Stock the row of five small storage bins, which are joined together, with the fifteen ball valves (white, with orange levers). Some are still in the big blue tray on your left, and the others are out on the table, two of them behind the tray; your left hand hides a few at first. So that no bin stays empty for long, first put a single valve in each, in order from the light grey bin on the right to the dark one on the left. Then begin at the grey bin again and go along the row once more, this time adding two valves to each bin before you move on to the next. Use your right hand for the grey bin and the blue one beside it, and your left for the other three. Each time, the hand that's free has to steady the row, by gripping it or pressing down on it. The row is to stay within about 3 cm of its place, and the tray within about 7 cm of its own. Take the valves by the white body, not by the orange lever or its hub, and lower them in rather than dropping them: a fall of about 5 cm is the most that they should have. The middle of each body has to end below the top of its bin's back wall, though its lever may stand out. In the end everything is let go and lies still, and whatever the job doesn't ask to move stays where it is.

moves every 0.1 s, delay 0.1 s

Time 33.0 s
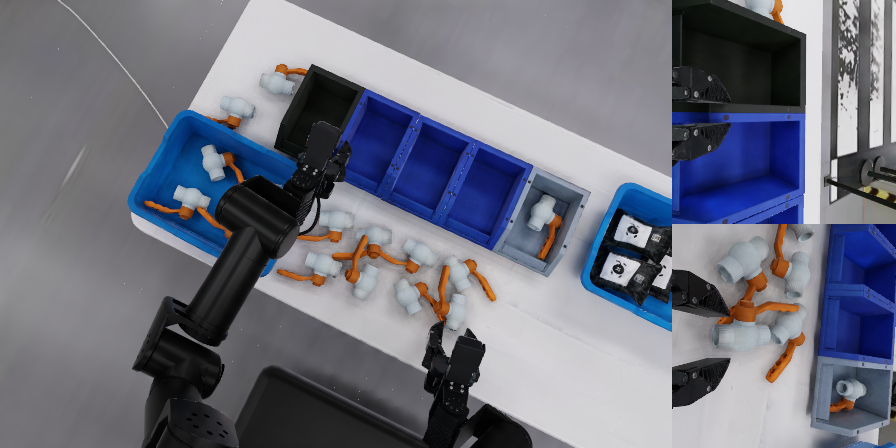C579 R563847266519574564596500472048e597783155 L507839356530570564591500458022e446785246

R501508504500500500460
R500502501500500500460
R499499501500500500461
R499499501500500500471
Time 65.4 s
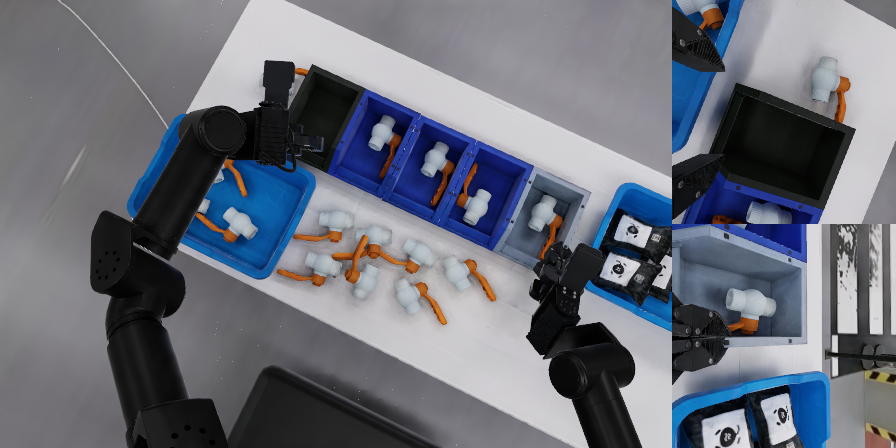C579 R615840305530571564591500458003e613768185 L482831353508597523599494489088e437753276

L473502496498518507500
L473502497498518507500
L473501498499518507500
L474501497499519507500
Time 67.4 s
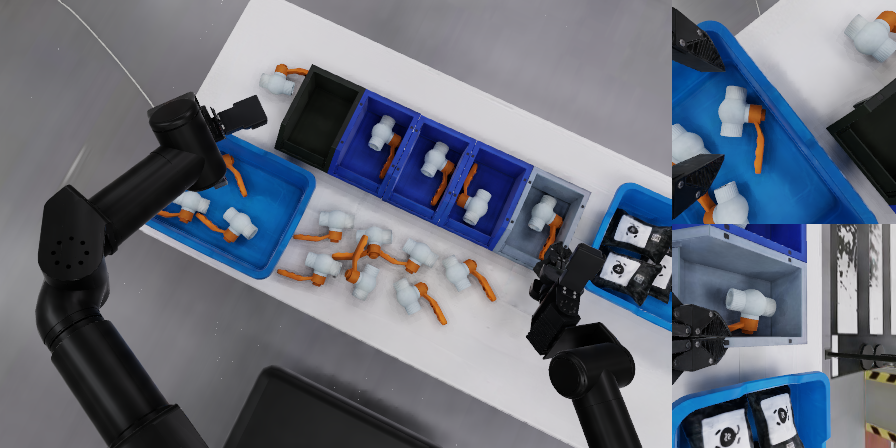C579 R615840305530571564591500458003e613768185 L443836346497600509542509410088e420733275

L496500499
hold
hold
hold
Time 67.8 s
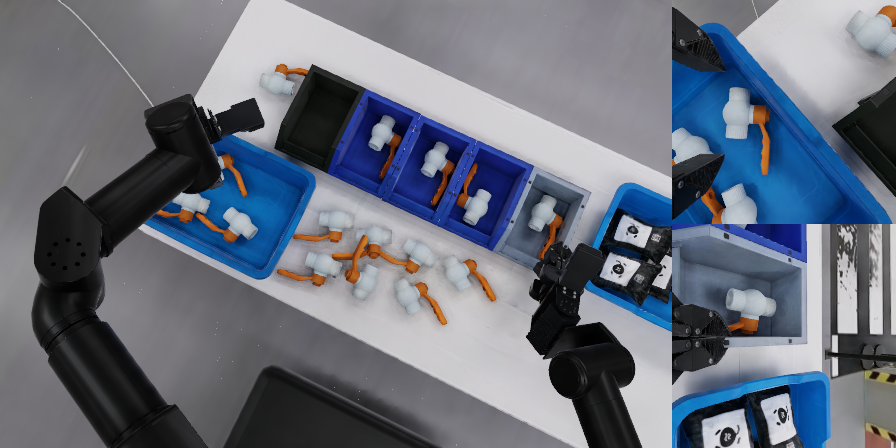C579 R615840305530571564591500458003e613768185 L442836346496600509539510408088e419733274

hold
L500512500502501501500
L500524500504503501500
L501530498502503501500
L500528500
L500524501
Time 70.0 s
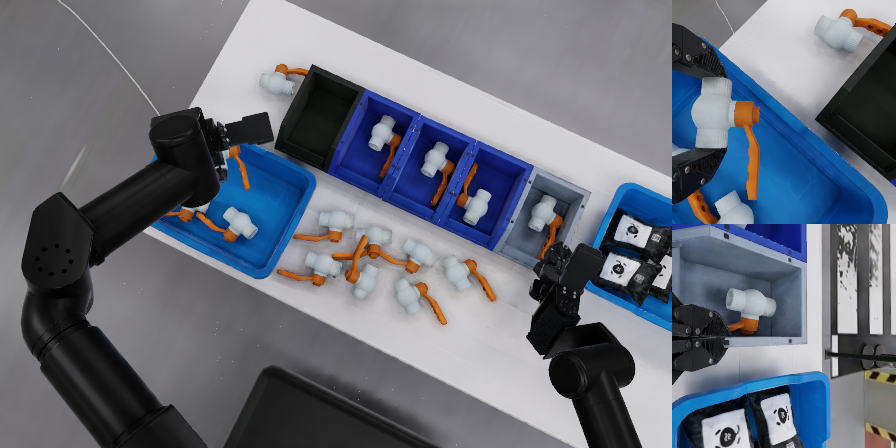C579 R615840305530571564591500458003e613768185 L449833348500598521522520405072e415732272

L549466505508517497490e497499498
L530481502505509498490
L511494501501503499490
hold
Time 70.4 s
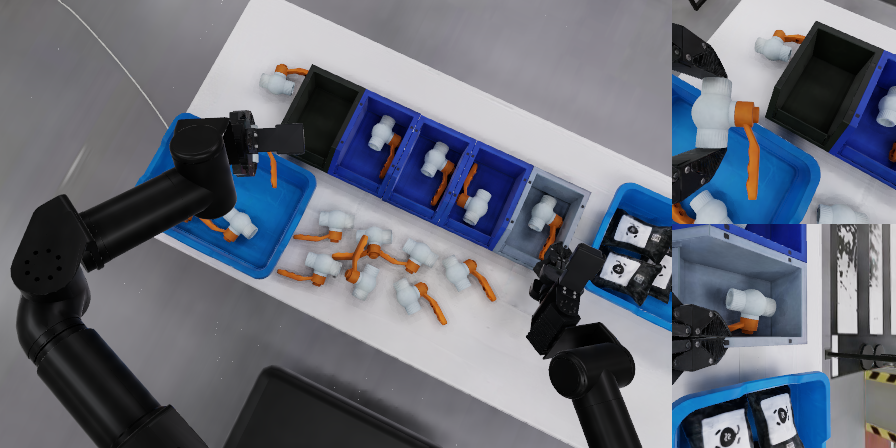C579 R615840305530571564591500458003e613768185 L464823350507596528506528404072e414730271

hold
hold
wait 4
L511498509502503499490
L522495518505507499490
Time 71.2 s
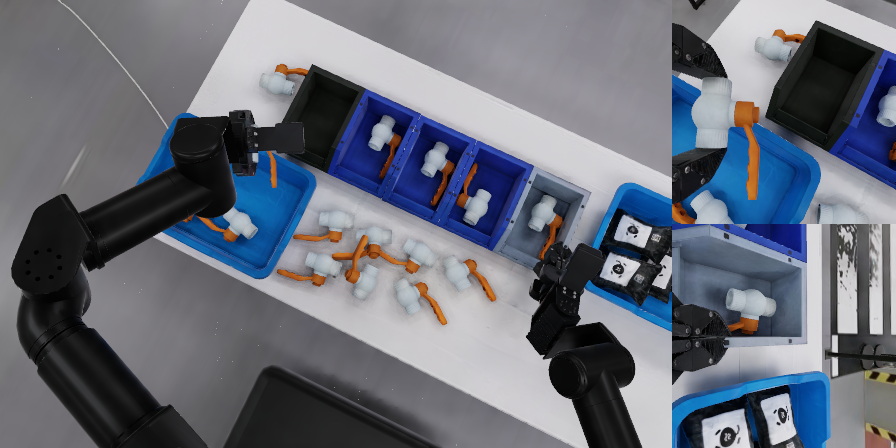C579 R615840305530571564591500458003e613768185 L465823351508596528505528404072e415731272

L527496522505508499490
L526498522505508500490
L525503523505508500490
L526508522505508499490
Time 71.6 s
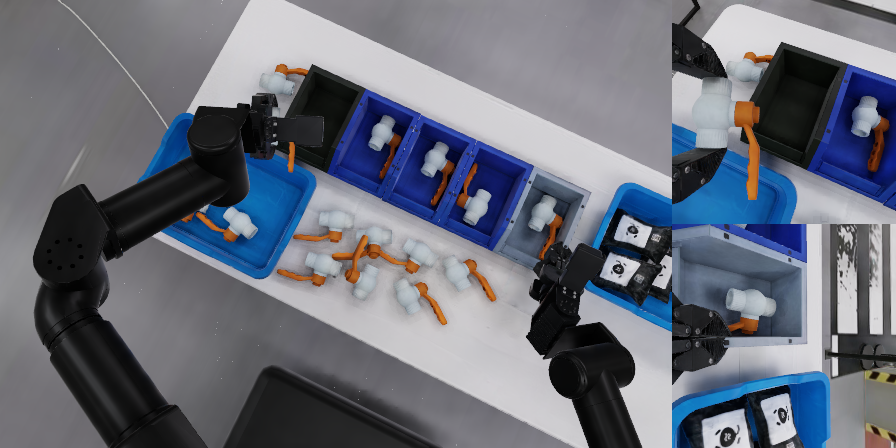C579 R615840305530571564591500458003e613768185 L476821360512593534494535407072e421732276

L523513521505507500490
L522518519505507501490
L522520518505507500490
L520521518505507500490
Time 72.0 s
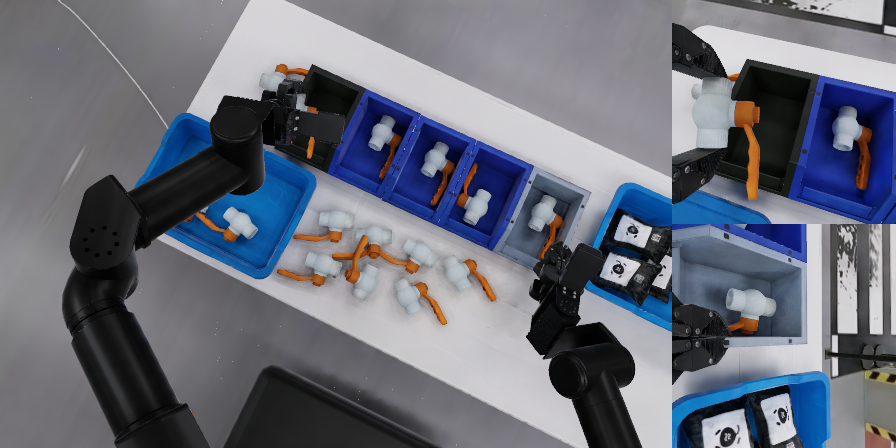C579 R615840305530571564591500458003e613768185 L487826369517590540483543411072e430737280

L518522518505507501490
L517523516505507501490e526520502
L509516510503504501490e516515500
L505516506501501500490
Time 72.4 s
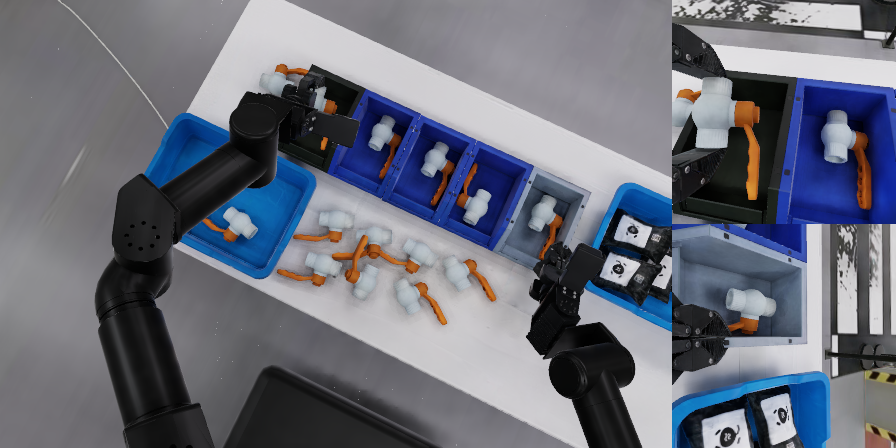C579 R615840305530571564591500458003e613768185 L495834376521587545474549417072e440743281

L506515507
L506515505501501500490
L502513503
L499512501
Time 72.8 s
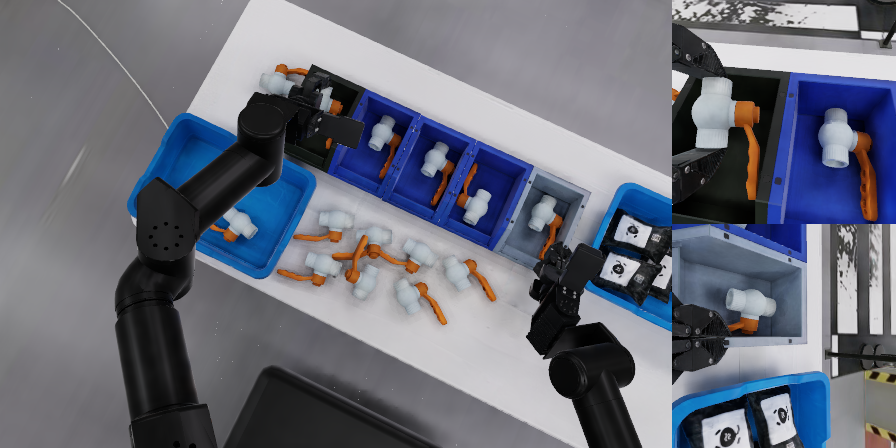C579 R615840305530571564591500458003e613768185 L497839379522586546472550418072e446747281

L499512500
L499509500
L499508500
L499508500
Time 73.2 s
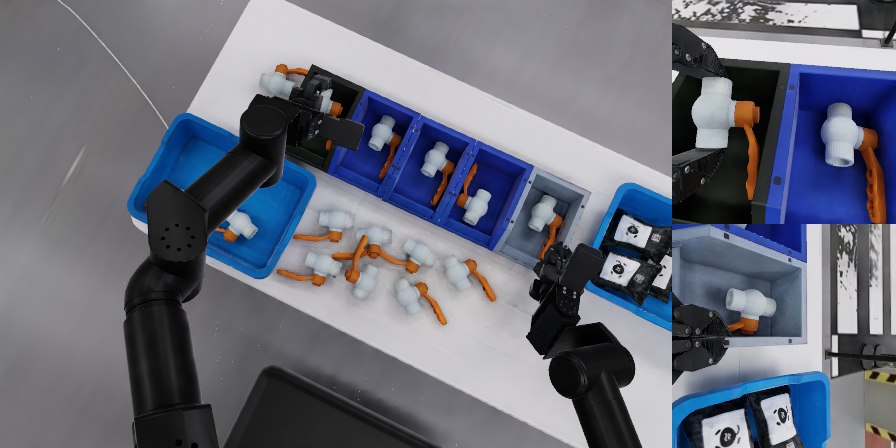C579 R615840305530571564591500458003e613768185 L497843379522586546472550418072e450749281

L500509499
L499507499
L499504499500500500514
L499503500500500500506
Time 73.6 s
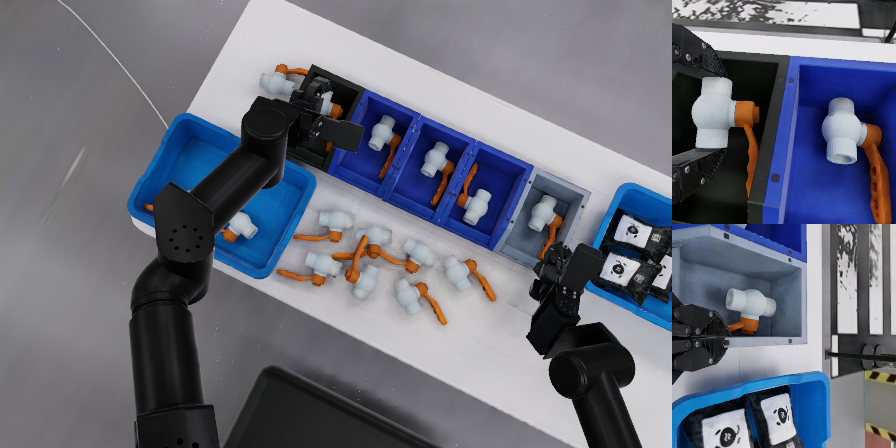C579 R615840305530571564591500458003e613768185 L498846379522586546472550418073e452750281

L499502500500500500505
L499502499
L499502499
L499501499
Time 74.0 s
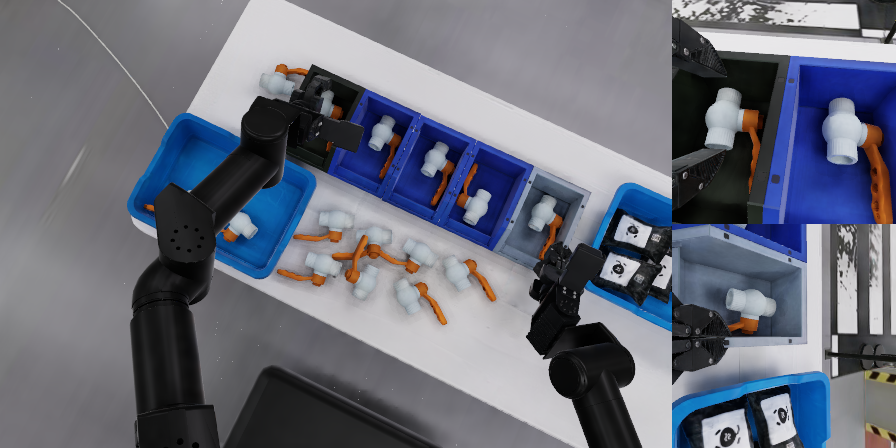C579 R615840305530571564591500458003e613768185 L498846379522586546472551418079e452750281

L498501499
L499501499
L498501500
L498501500
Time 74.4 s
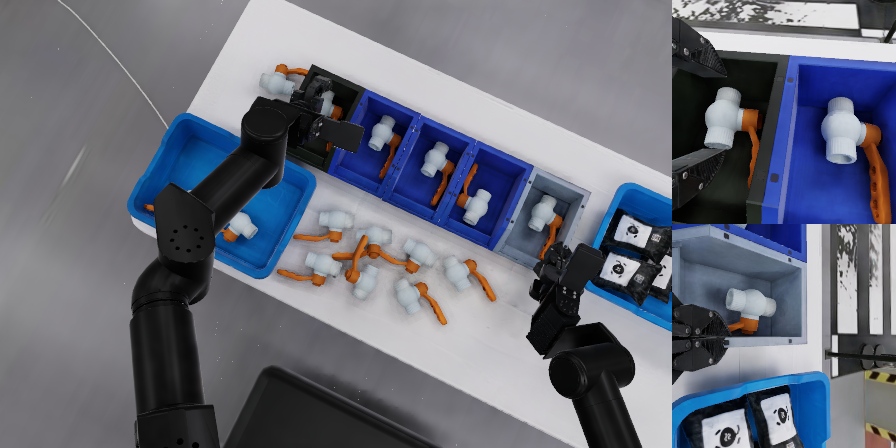C579 R615840305530571564591500458003e613768185 L498846379522586546472551418079e452750281

L498501500
L499502500
L499502499
hold
R500501500500500500524 L497490496499499500500
R499501500500500500524 L493480494
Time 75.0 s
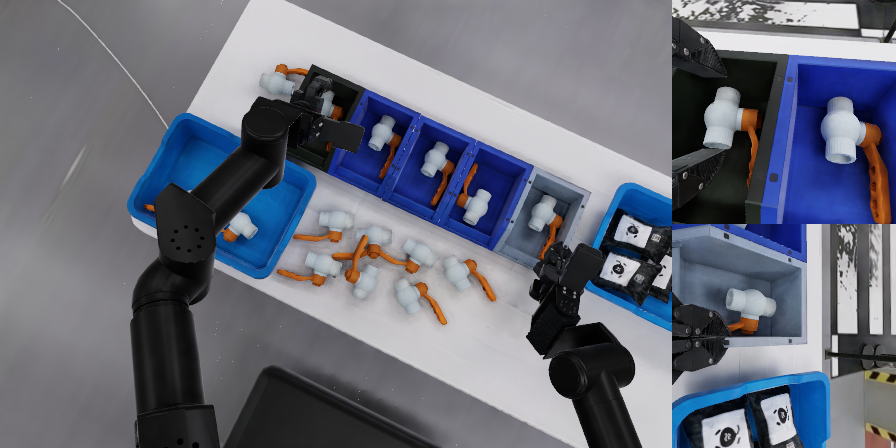C579 R615840305530571564591500458004e613768185 L497845378522586546472550418079e451749281

R500500500500500500519 L496469494499498499500
R501498500500500500507 L500466493498497498500
R497487498 L502471494498491494500
R494475495 L501480495498485491500
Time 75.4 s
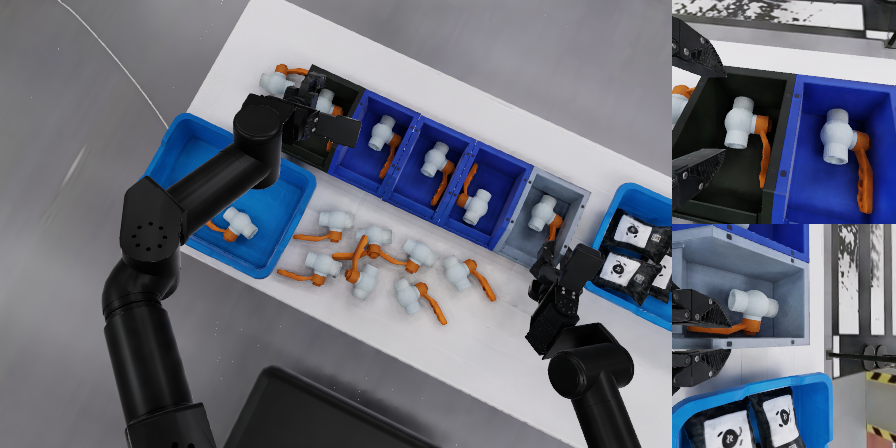C579 R614840304529571564591500458025e613768185 L495834376521587545478549416079e441744281

R483476495499497499540 L502487492497484490500
R473484493498493498540 L503488490496484490500
R465492493497490498540 L504491487496484491500
R466497492495490498532 L505492486497485491500
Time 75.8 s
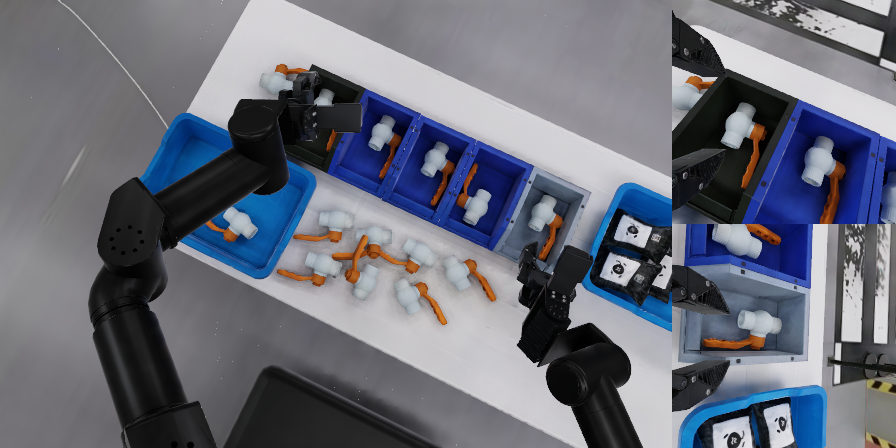C579 R606834301526573563593498464059e615766184 L496828373522586547505547412079e436743280

R466499492495490498520 L506496484496485490464
R465498494496489498511 L504498485496484490464
R465499493497489498500 L505500484496484491472e497516492
R466498493497489498500e495504504 L506501484496484491489e498518491
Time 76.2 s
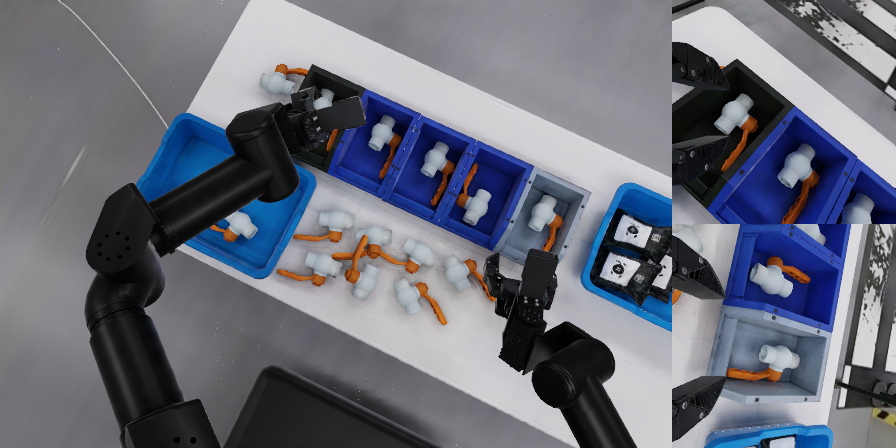C579 R592834297519577561597493478084e615766185 L497826368522585548532540414049e434745278

R465499492497489498500 L509502482496485489500
R465498493497489499500 L507501483496485490500
R466499493497488498500 L505501484496484490500
R466499494498488498500 L507501483496484489500
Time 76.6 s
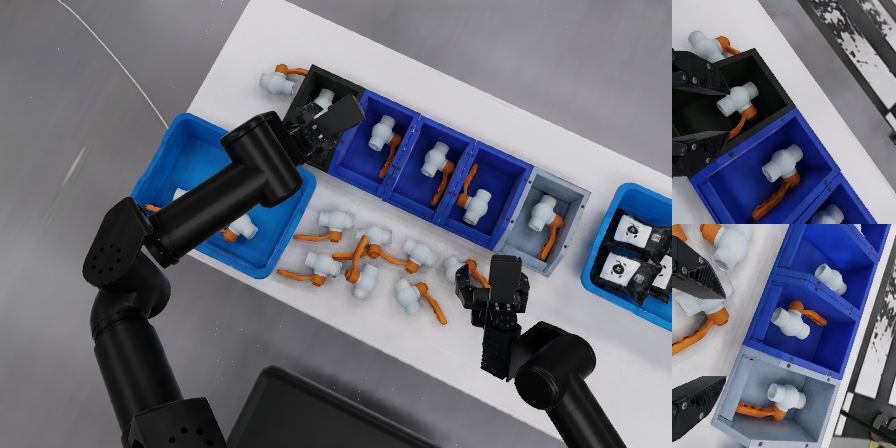C579 R577835293511580560599490495084e613767187 L500826362523584550556531423042e433752275

R465499493498488499500 L506502483495484490500
R465499493498489499500 L506502483495485490500
R465499493499489498500 L507503485496485489500
R464499493499488498500 L506506485496485489500
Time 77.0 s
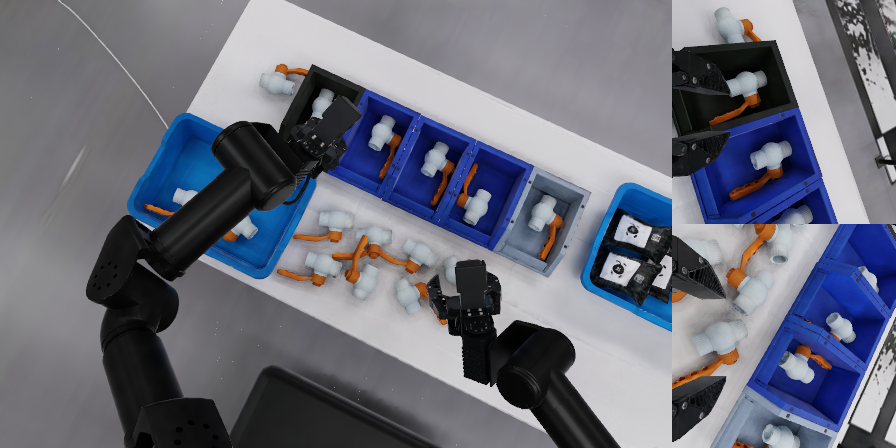C579 R563836290503582558599489512084e611767191 L502826356523583551576517437042e434760270

R465499492499488499500 L507511488495485489500
R467498494499488499500 L506513492496485490500
R480499496499493499500 L503510495497491494500
R484498498500494499500e493504504 L503513498498496497500
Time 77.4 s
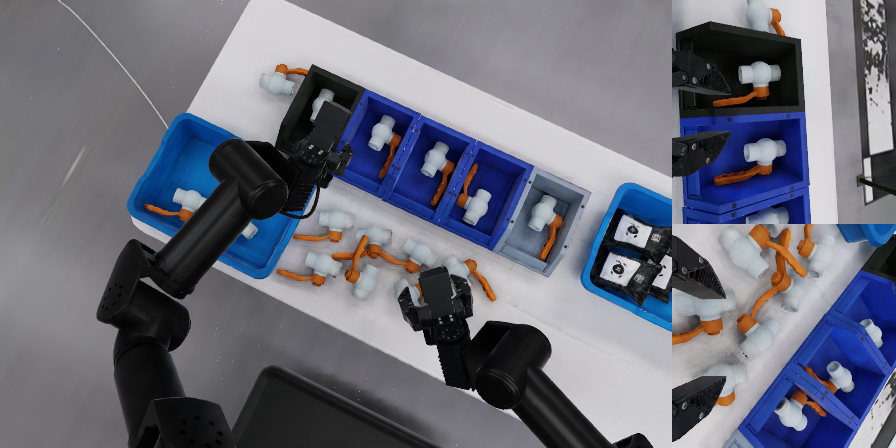C579 R549836286495583556595488527084e608768195 L505830352524582552588503453042e436769264

R483499497500494499500e493504503 L502514504499497498500
R482498497500495500500 L502514501499498498500
R487499498501495499500 L502512502
R489499498501495499500 L502512502
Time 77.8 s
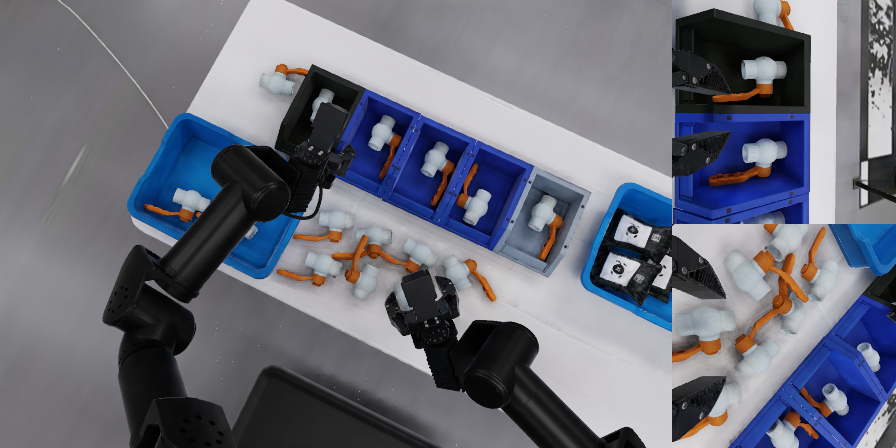C579 R543837285491583555593487535084e606769197 L506834354525582552590500457042e438770263

R489498498500496500500 L502511501
R493498500 L501506501
R495498500501498500500 L502505501
R495499499 L502506502
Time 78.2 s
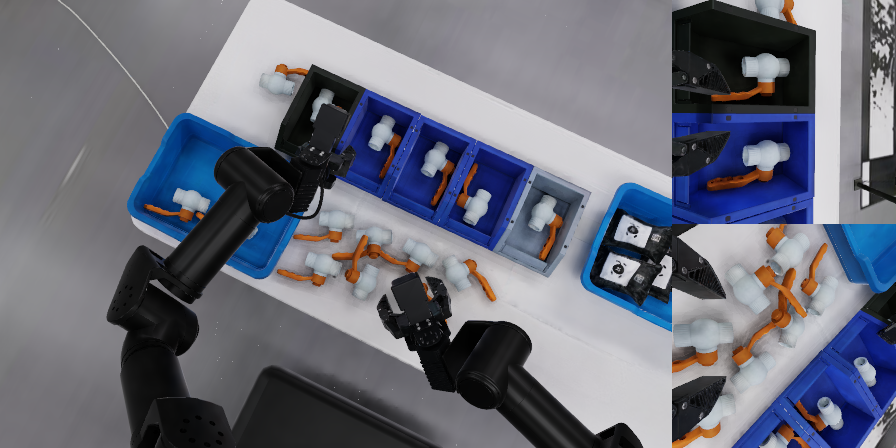C579 R539837284489583554591487539084e605769198 L506838355525582552590500457042e439771263

R493498499500498499500 L502507501
R494498500500498499500 L501507501
R497499500 L501504501499500500460
R501499501 L501501500499500501460
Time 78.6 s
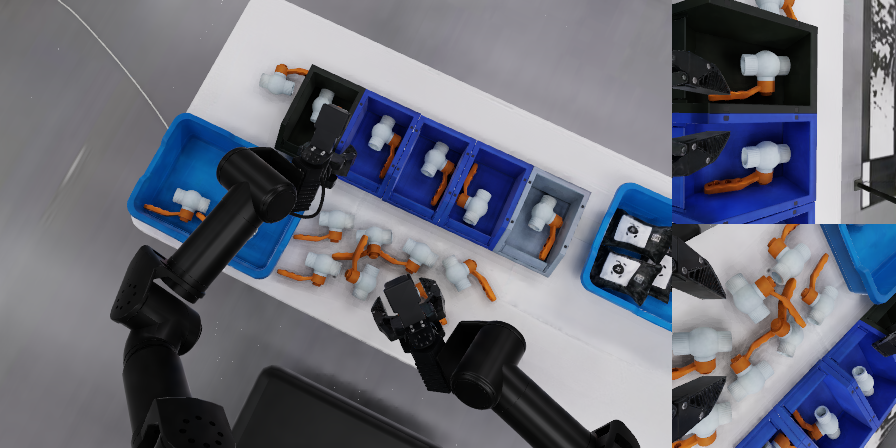C579 R537837283488583554590487541084e604769199 L507840355525582552590500457037e440771263

R501499501 L501500499500500500468
R501499501 L500500499500500500478
R501499501 L500501499500500500478
R501498501 L500502498500500500478
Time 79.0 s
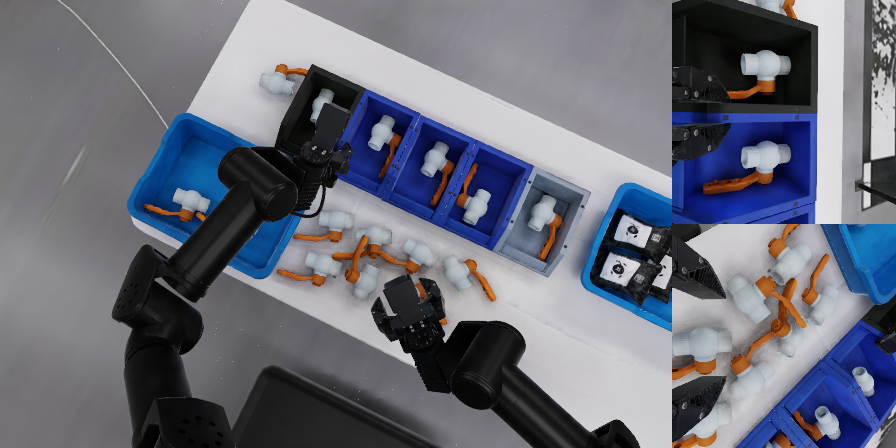C579 R537837283488584554590487542084e604769199 L507840355524582552591500458022e441771263

R501499501 L500502498
L500502498
L500502498
L500502498
L500502498
L500502498
L500502498
L500502498
R499506506505497497465 L500502498
R498513511510495493465 L500502498
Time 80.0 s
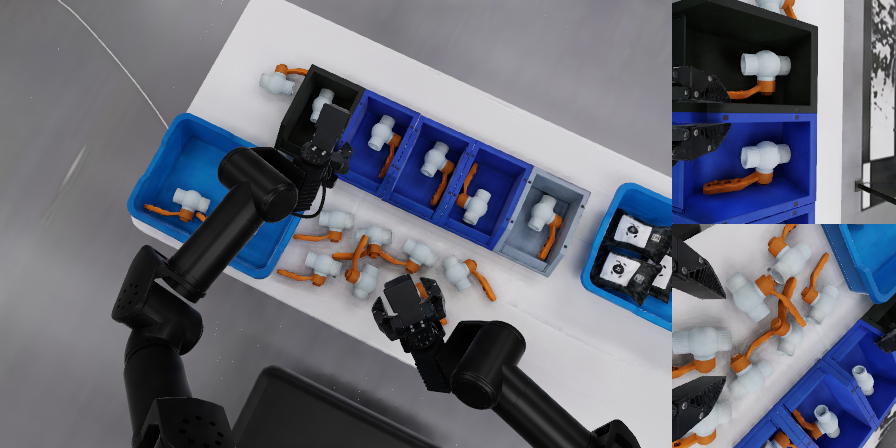C579 R537837284488582555590485542081e604769199 L507840355524582552591500458022e440771263

R497521507506497495473 L500502498
R497525505502499498490 L500502498
R501522506 L500502498
R501519504 L500502498
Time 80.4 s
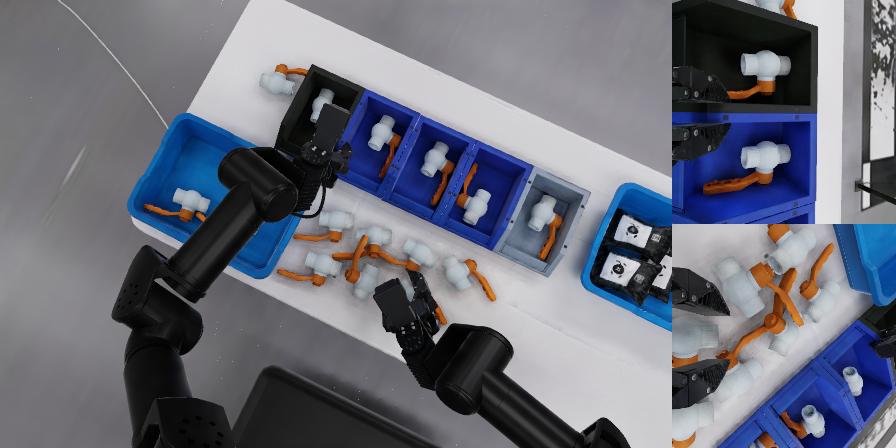C579 R536843288491578562587476543051e602771199 L507840355524582552591500458022e440771263

R501515504 L500502498
R501512503 L500502498
R500507501499500500460 L500502498
R500503500499500500460 L500502498
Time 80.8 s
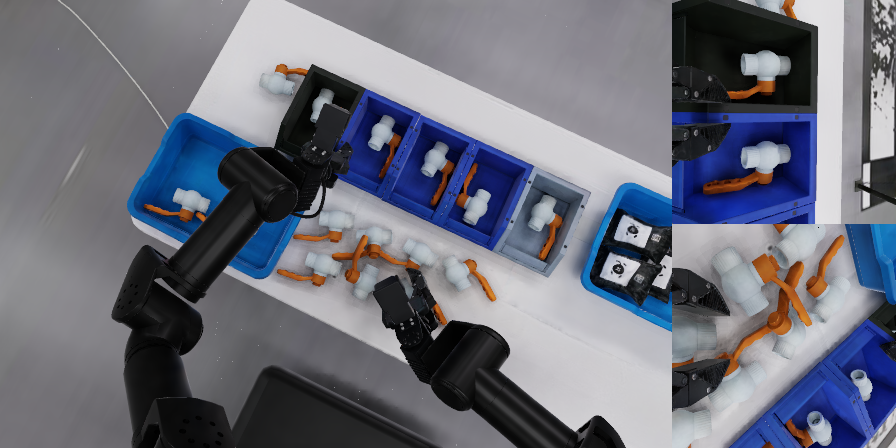C579 R537849290491578562587476543045e600771200 L507840355524582552591500458022e440771263

R499501500500500500460 L500502498
R500501500500500500472 L500502498
R500501499500500500472 L500502498
R500501499500500500472 L500502498
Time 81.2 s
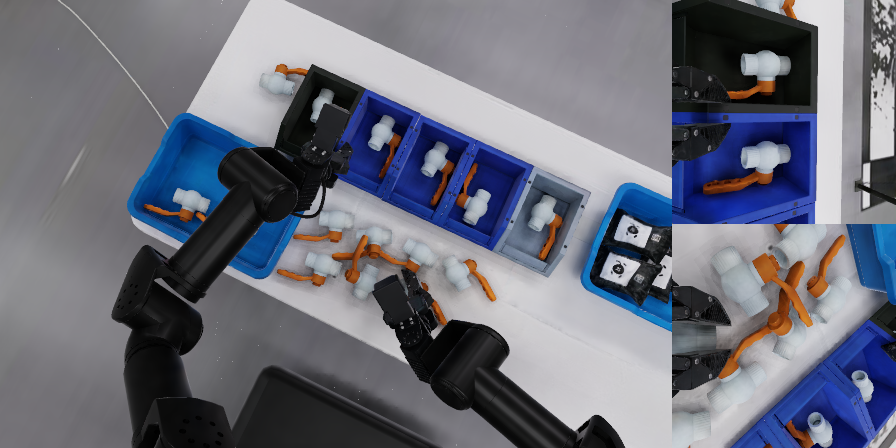C579 R537849290491578562587476544028e600771200 L507840355524582552591500458022e440771263

R502488500500502501490 L500502498
R504475500500503501490 L500502498
R520464506501509502490 L500502498
R535462509502514503490 L500502498
R547464511503517503490e511502482 L500502498
